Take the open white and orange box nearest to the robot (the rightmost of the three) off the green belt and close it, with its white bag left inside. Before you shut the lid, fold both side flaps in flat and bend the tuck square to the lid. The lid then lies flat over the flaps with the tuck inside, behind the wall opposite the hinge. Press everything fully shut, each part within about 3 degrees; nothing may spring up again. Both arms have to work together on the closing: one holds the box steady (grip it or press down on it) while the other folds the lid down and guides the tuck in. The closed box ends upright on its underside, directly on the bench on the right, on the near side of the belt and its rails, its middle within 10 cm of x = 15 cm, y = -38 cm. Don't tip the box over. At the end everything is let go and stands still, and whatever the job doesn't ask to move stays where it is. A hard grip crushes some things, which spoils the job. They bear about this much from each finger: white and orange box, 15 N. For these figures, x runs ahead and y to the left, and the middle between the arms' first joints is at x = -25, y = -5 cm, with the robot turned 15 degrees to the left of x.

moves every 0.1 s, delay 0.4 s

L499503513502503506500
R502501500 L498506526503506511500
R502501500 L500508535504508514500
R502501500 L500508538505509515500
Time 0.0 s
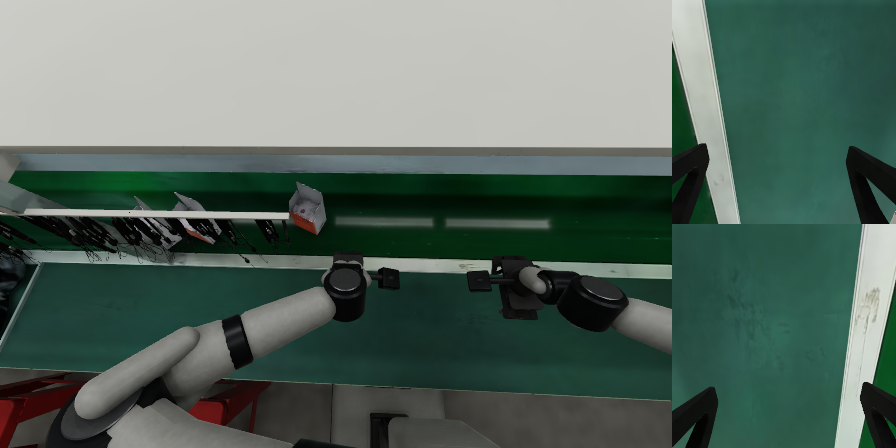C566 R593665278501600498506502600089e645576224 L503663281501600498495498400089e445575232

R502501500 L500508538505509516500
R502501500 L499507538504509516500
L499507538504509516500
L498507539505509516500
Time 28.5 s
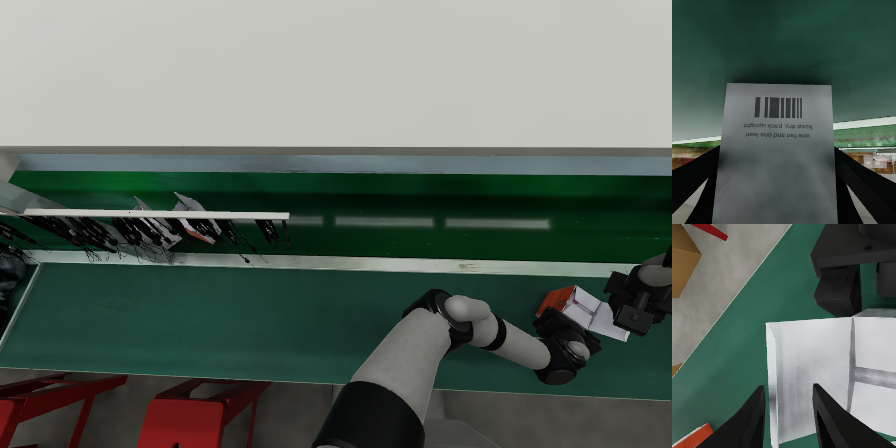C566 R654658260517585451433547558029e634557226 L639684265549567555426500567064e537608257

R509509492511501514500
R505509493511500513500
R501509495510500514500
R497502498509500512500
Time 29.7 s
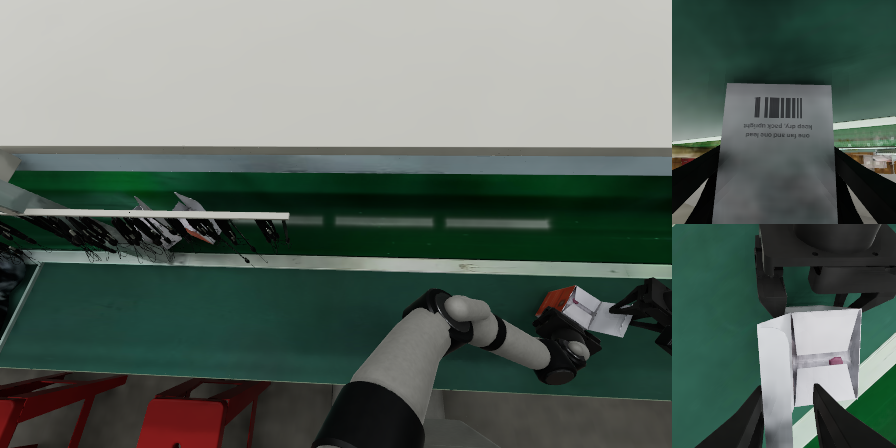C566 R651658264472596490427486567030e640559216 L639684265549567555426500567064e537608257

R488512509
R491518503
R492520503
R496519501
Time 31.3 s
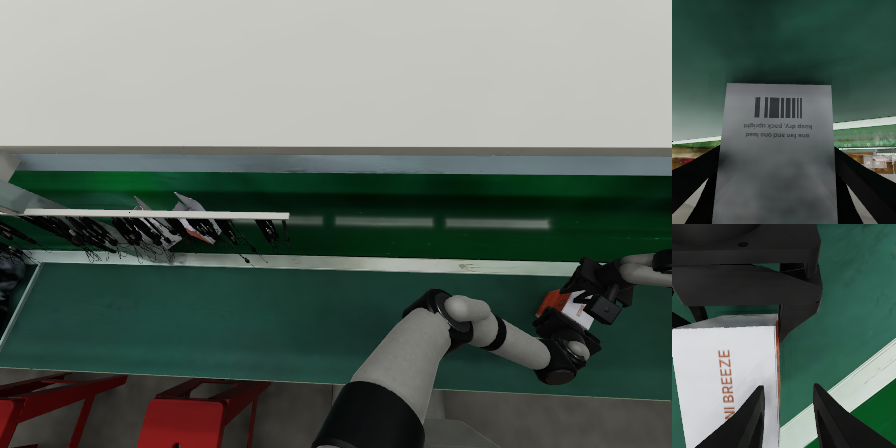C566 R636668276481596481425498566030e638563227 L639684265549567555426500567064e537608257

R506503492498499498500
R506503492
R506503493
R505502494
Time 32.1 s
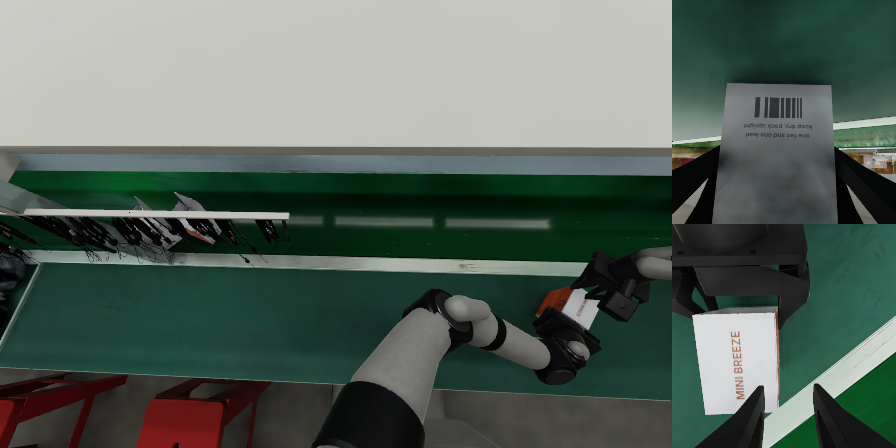C566 R637660277482597482425499566030e637559224 L639684265549567555426500567064e537608257

hold
L500500500500500500523
L500500500500500500523
L500500500500500500515
hold
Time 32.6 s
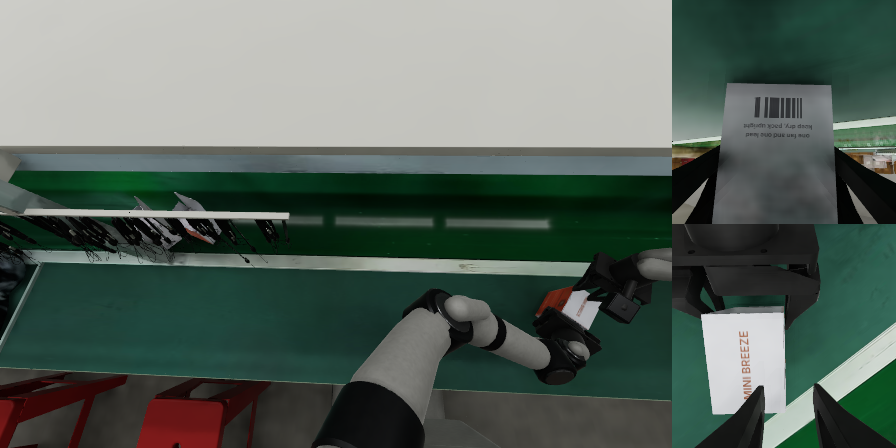C566 R638660276484597481425500566030e637559224 L639684265549567555426500567064e537608257

hold
hold
hold
R502492502 L491494490
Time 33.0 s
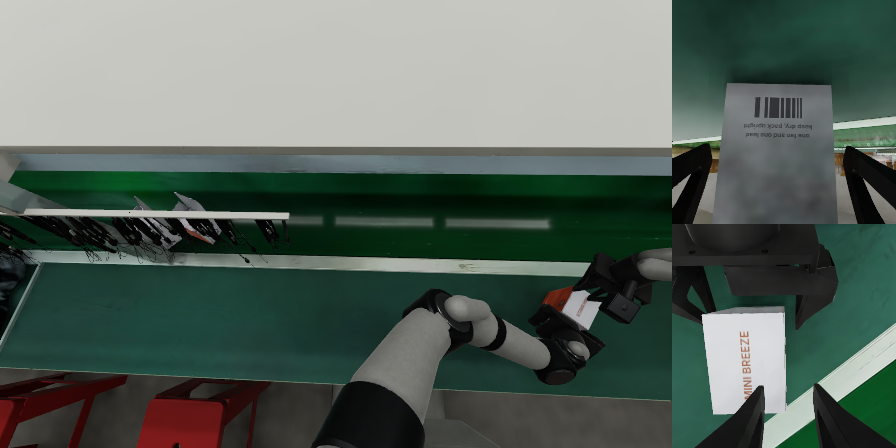C566 R638660276484597481425500566030e637559224 L639684265549567555426500567085e536607257

R504483505 L482487479
R505478508 L480480477
R506477511 L481477484e482494510
R503482510 L487480491e485497507
R502487508 L491487495
R499492506 L494494499
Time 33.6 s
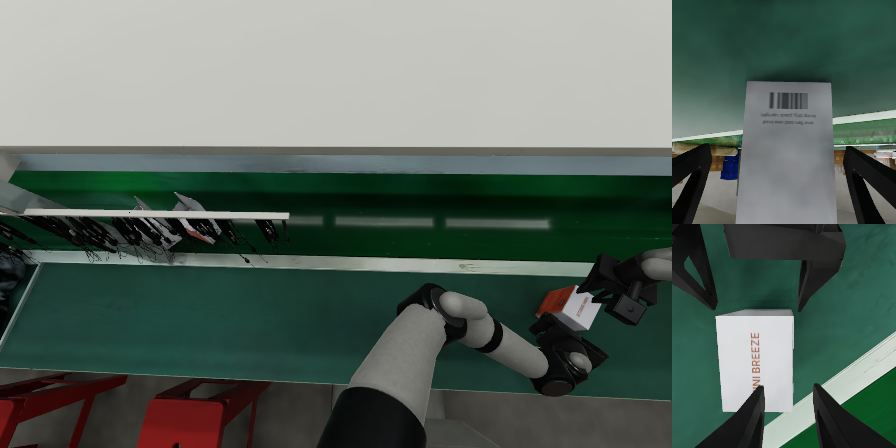C566 R639657275485596479423502564030e637559223 L635680258551567554427500568085e534606259

R499495505 L498497501
R498497505
R498497505
R498497505
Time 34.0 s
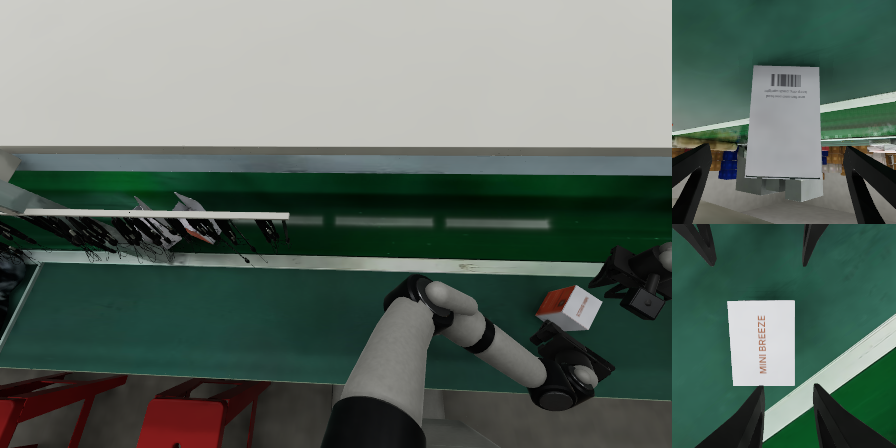C566 R641652276485597479424502565030e637557223 L631674254550567554426501567085e529604262

R498497504
R499498503
R500499502
hold
hold
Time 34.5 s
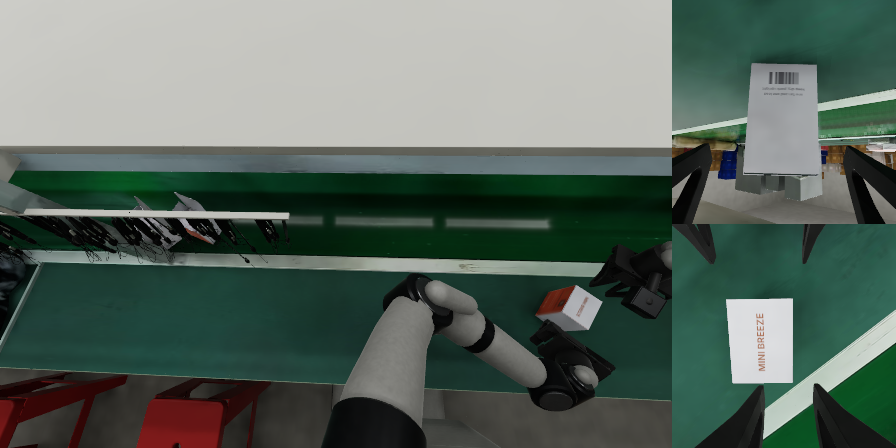C566 R641651277484597480424501565030e637557223 L630673254550567555426500567085e529603262

hold
hold
hold
hold
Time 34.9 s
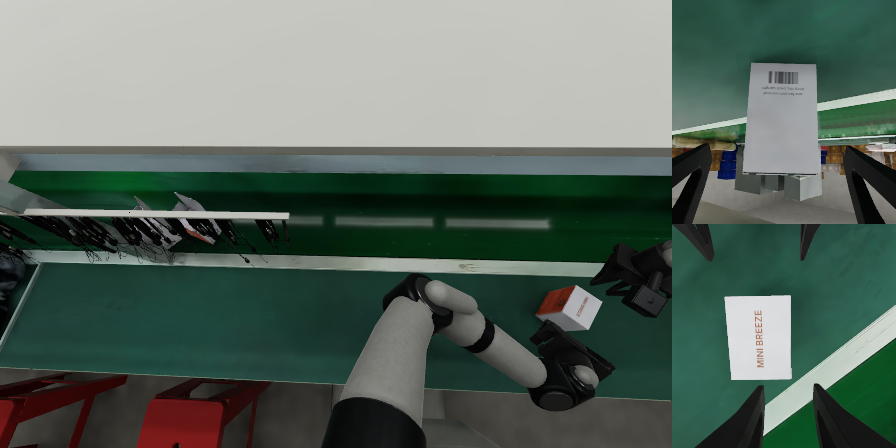C566 R641651277484597480424501565030e637557223 L630673254550567555426500567085e529603262

hold
hold
hold
hold
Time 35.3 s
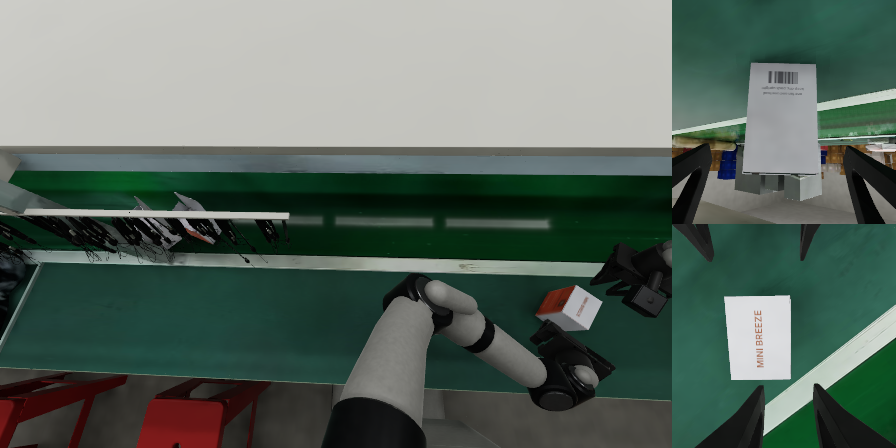C566 R641651277484597480424501565030e637557223 L630673254550567555426500567085e529603262

hold
hold
hold
hold
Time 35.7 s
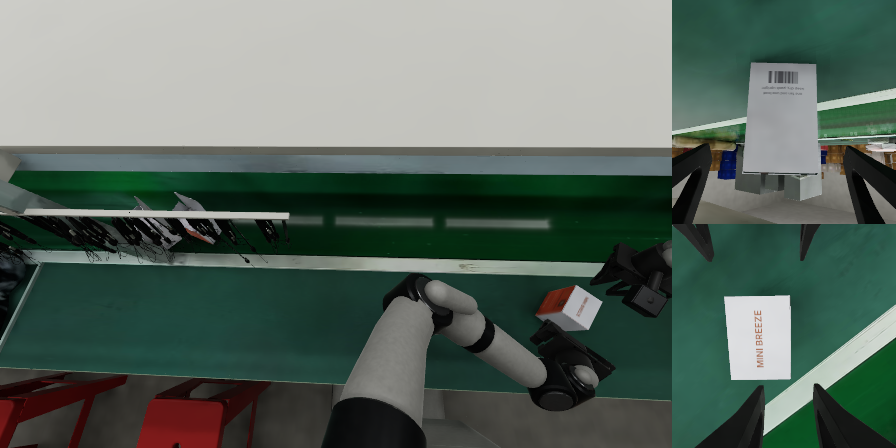C566 R641651277484597480424501565030e637557223 L630673254550567555426500567085e529603262

done
